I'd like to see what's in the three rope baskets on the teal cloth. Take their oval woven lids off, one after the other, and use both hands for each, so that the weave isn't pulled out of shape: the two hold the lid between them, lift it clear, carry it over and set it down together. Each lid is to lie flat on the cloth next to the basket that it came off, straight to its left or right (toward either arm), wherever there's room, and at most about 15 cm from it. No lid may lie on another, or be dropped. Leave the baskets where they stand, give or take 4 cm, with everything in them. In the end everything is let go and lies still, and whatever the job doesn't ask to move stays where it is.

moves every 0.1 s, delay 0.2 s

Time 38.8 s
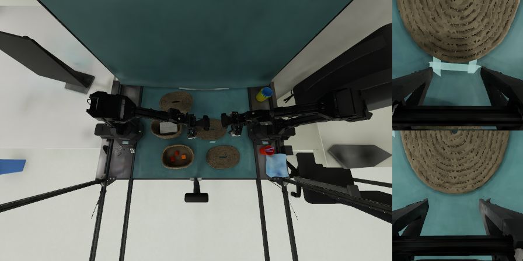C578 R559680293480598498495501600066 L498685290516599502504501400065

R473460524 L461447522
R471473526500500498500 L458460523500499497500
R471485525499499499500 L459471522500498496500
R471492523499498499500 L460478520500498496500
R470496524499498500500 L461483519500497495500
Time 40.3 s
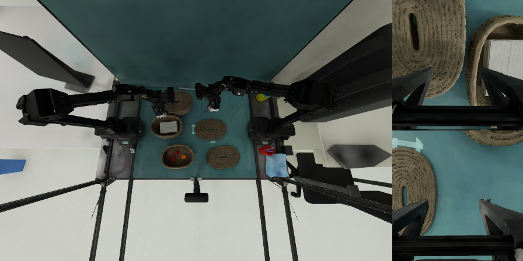C578 R516661326471596495486501599066 L454664320528596505513502401065

R476509519 L467505511
R481508516 L473504508499499499500
R489506510 L482503502
R491506508 L485503500
R491506507499499500500 L485504499
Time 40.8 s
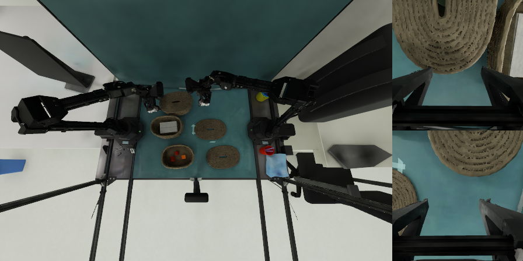C578 R507663333470595495486501599066 L444665326529595506514502401065

R492506507 L485504500
R494506506 L486503499
R494505505 L488503498
R494505505 L488502498
R495505506 L488503498
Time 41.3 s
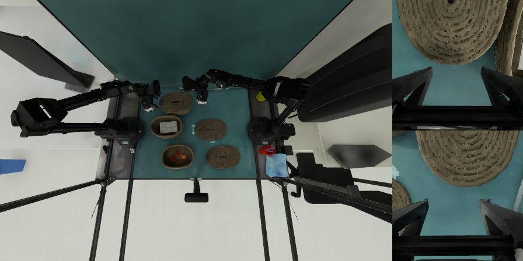C578 R502664336470595495485501599066 L439666329529595506514502401065

R495505505 L488503498
R497503503 L491502496
R500503501 L494502494
R502504501 L496502493
R502503501 L496501493
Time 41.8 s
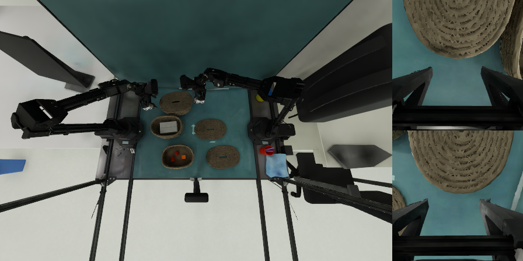C578 R500664337470595495485501599066 L437667330529595506514502401065

R502503501 L496502493
R501503500 L496501493
R501502500 L497501495
L498501497
L499500498
hold
